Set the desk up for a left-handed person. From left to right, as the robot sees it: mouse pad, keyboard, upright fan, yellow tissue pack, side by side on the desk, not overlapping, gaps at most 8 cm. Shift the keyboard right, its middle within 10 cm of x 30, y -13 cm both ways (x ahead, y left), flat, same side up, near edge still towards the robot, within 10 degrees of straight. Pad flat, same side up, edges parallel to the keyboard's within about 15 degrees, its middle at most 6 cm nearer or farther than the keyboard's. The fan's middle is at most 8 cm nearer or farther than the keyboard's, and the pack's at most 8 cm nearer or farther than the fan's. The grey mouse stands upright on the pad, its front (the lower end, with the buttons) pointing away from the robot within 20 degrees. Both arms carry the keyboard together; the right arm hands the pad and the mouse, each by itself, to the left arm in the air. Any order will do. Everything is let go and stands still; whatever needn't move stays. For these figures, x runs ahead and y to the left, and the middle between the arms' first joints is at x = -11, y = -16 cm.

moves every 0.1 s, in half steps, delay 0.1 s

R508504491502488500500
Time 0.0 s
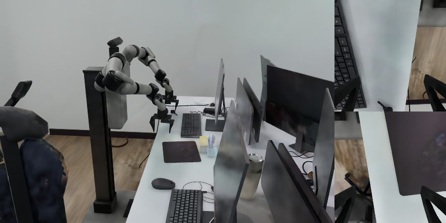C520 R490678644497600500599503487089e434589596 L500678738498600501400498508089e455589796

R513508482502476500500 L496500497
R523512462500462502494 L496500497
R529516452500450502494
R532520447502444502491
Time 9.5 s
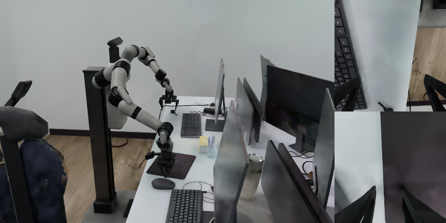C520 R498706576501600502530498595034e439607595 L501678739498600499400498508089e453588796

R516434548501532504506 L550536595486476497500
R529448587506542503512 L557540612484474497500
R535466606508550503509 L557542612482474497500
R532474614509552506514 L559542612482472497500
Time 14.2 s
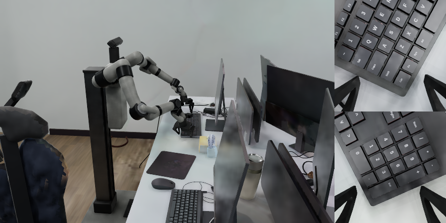C520 R528706693518593533587501450087e460638625 L535707793515592465409499459089e455607798

R494502511 L502502488
R494502511 L502502488
R494502511 L502502488
R494502511 L502502488
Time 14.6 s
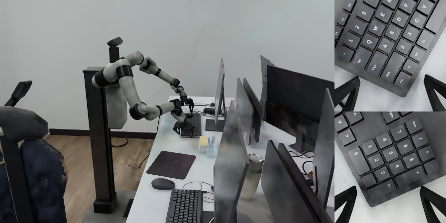C520 R528706693518593533587501450087e461638625 L535707793515593466409500459089e455607798

R494502511 L502502488
R494502511 L502500488
R494502509 L500500490
R497500508 L502500490
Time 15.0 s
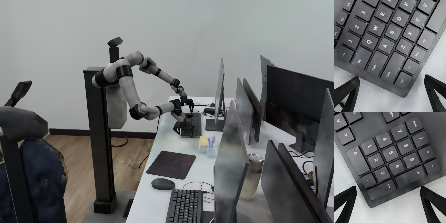C520 R528706693519593532587499450087e461638626 L535707793515593467409501459089e455607798

R497500508 L502500490
R499500506 L500500490
R499500506 L502500490
R499500506 L499500492
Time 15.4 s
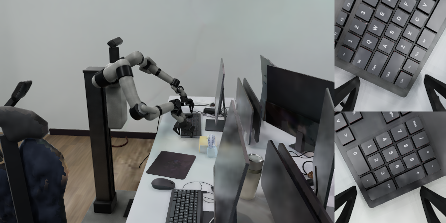C520 R528707693519593531587499450087e461638626 L535707793515593467409501459089e455607798

R499498506 L499500492
R499498506 L501500492
R499500506 L501500492
R499500506 L501500492
R499498506 L501500492
R499498506 L501500492
R497500504 L501500492
R498500510 L500500488
R499500514 L499500482
R499498514500498500495 L499500482498502500495
R497496514502498498495 L501498484498502500495
R497496514502498500495 L501498484496502501495
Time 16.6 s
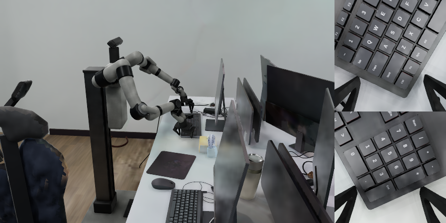C520 R528707693519593530586498450086e461638626 L535707793517594469409502459087e455607798

R497494514502498500495 L499498482496502501495
R497484514504498499495 L499488484496502501495
R497474514504496499508 L499476482496504501495
R497460514 L500464480494504501495
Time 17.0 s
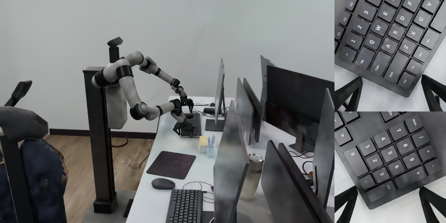C520 R528707693519594529586498449085e461638626 L535707793516594469409502459082e455606799

R499446516504496499500 L503452482494502499495
R490448508507496497500 L493456472494500499495
R487452496507498495500 L481466460496500501508
R467466472507498497500 L465478437
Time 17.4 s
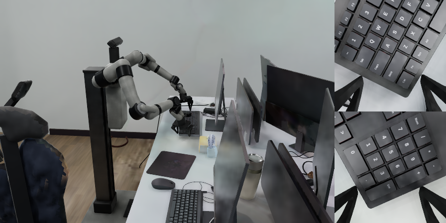C520 R525703691518594529586499450085e459637622 L533701791516594469409502459079e452600800

R453472457507498497500 L455482423494504499500
R441480446507498497500 L445486411492504499500
R435482443507498497500 L442486408494502499500
R434484441507498497500 L440486406
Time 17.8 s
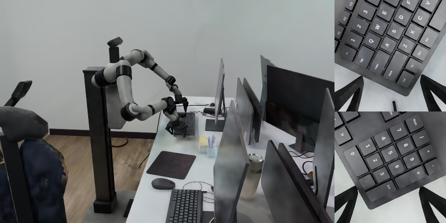C520 R514700678518594528586498449085e449633611 L522700779515594469409501459079e448594801

R434484439507498497500e433436431 L440486404494502497500
R435486443507498497500e440422440 L444488408494502499500
R437488444505496497500 L443492410494504501500
R451488458505496497500 L457494425494504499500
